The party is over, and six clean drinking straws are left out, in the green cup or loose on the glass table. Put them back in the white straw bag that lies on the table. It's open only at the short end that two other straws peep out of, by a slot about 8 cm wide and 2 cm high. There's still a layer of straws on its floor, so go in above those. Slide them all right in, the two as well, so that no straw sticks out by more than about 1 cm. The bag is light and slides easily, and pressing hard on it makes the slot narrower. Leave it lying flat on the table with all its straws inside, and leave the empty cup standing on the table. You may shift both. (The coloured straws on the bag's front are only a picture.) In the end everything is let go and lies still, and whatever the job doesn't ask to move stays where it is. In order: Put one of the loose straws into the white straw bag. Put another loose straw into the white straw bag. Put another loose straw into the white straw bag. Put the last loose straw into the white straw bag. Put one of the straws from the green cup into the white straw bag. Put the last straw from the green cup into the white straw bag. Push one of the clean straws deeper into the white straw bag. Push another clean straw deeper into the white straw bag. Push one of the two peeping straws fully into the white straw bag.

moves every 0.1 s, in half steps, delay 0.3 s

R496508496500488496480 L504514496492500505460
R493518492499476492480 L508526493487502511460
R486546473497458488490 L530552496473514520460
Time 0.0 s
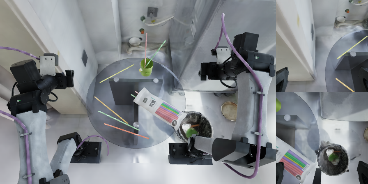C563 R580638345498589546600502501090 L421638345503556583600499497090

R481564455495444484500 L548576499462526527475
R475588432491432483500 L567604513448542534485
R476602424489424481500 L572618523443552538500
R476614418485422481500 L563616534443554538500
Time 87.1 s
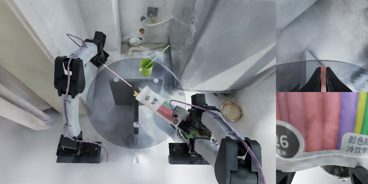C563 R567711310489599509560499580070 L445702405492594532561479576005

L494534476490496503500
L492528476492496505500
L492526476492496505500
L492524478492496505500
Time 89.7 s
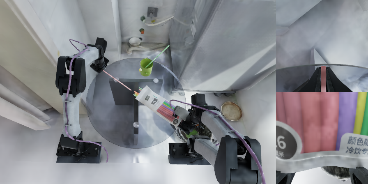C563 R567711310489599509560500580070 L443710399487596524559488580005

R505494514 L574494495515498483500
R503494512 L554492494511498485500
R500500500500500500500 L500500500500500500500
R500500500 L500500500
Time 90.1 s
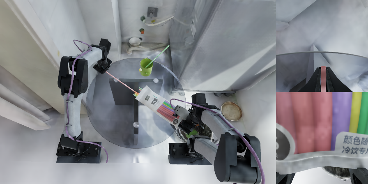C563 R568711310489599508562500579070 L447711397488597523558489580005

hold
hold
hold
hold
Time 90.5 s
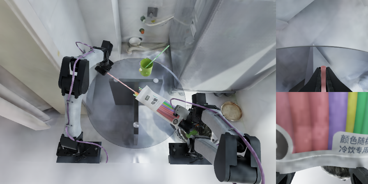C563 R568711310489599509562500579070 L449712396487596524559488580005

hold
L504498502
L504498502
L504498502
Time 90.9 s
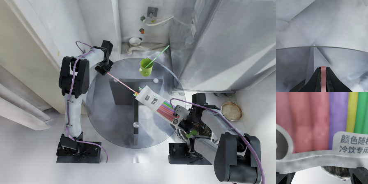C563 R568711310489599508562500579070 L449712396487596523559489580005

L503494510508500495500
L501488516511500491500
L497482516513498491500
L491478515515498489500
L501478516513496489500
L509478517509494491500
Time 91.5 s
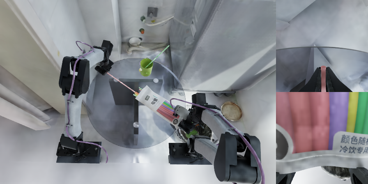C563 R568711310489599508562500579070 L449712396487596523559489580005

L521476515510494493500
L531472514514496493500
L533476508514496493500
L538478499512498493500
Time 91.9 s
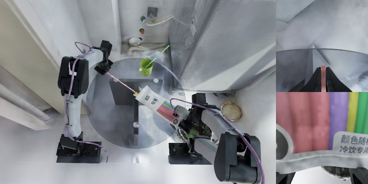C563 R568711310489599508562500579070 L449712397488596525558487580005

L532482494508498493500
L525482492506498494500
L522482492506498494500
L520482493505498492500
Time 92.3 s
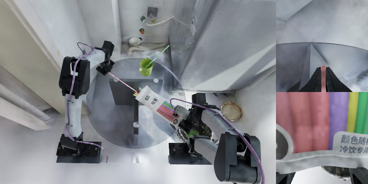C563 R568711310489599508562500579070 L451712397488596526558486580005

L520482493505500492500
L520482495505500492500
L520482495503500492500
L520482495503500492500
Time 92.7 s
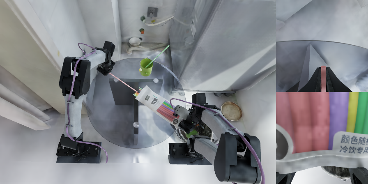C563 R568711310489599508562500579070 L452712396487596527558485580005

L518482497504500494500
L516482497503500492500
L514482499504500494500
L508482503504498494500
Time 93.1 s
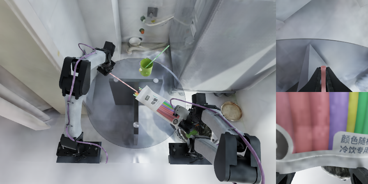C563 R568711310489599508562500579070 L453712396488595527558485580005

L503482508506498498500
L499484508
L497486508
L496492506
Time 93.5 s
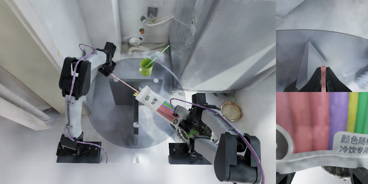C563 R568711310489599508562500579070 L455712395490596527558484580005

L496500502
L496500502
L496500502
L496500502
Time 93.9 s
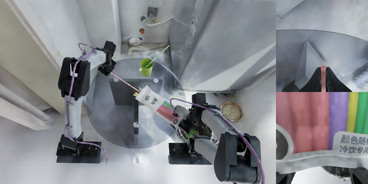C563 R568711310489599508562500579070 L455710395491596528557482580005

L496500502
L496500502
L496500502
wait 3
L504506500
L508510497498498500500
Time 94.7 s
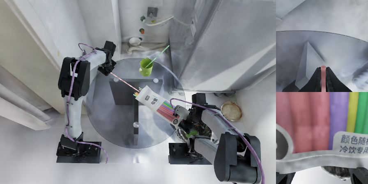C563 R568711310489599508562500579070 L455710395490595528557482580005

L516508493
L525504488
L532504478496500496500
L534502471492502495500
L524494478494502494500
L519486489495502492500
L516484495499500492500
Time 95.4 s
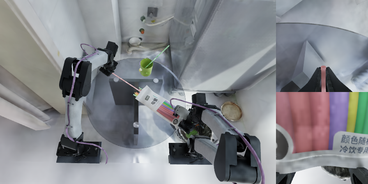C563 R568711310489599508562500579070 L458710394490595529557482580005

L514484497500500494500
L518486495502500494500
L521492490502498494500
L531492486502498494500
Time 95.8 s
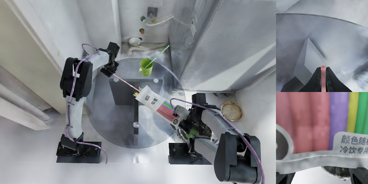C563 R568711310489599508562500579070 L459710393490596526557484580005

L539496479502498494500
L542500471
L542504469
L534502475500500498500
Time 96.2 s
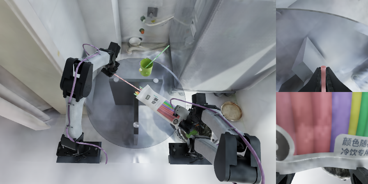C563 R568711310489599508562500579070 L461709392491596527556483581005

L527500480500502498500
L515498489
L507498491
L506498494
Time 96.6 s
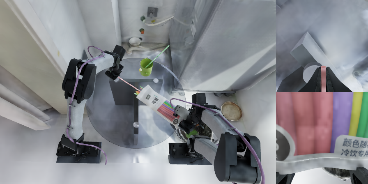C563 R568711310489599508562500579070 L467710388491596526557483581005

L506498494
L506498494
L506496496
L506496498
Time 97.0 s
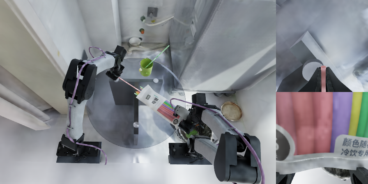C563 R568711310489599508562500579070 L467710387491596526557483580005

L504498500
L502502498
L502502498
hold
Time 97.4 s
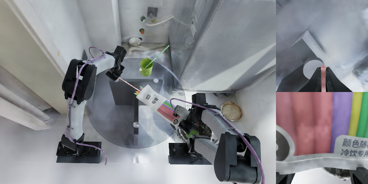C563 R568711310489599508562500579070 L468710387492596526557483580005

hold
hold
L507502491498498500500
L511502483494496502500
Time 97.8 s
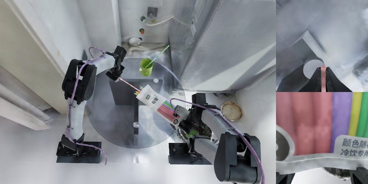C563 R568711310489599508562500579070 L468710386492596526557483580005

L528506466490496505500
L541510451487494509500
L556508438485494511500
L561506433485492513500
L563508431483492515500
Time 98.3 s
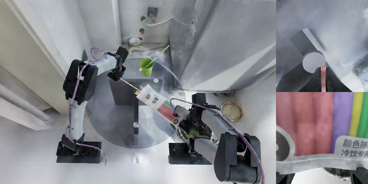C563 R568711310489599508562500579070 L470710385492596525556483581005

L561514429481490515500
L561522427479490516500
L557530424477492518500
L555532430479494518500
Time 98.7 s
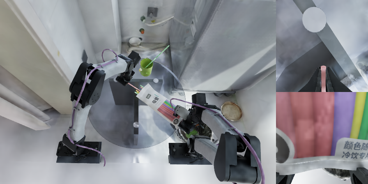C563 R568711310489599508562500579070 L482708376489597522557488581005

L554530438481496515500
L541530459487498511500
L528530476491500509500
L505530486491500509500
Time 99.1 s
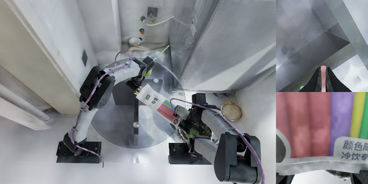C563 R568711310489599508562500579070 L498707366486598517557494582004

L493530490491498509500
L487528491491498509514
L487530491491498509509
L487528493491498509500
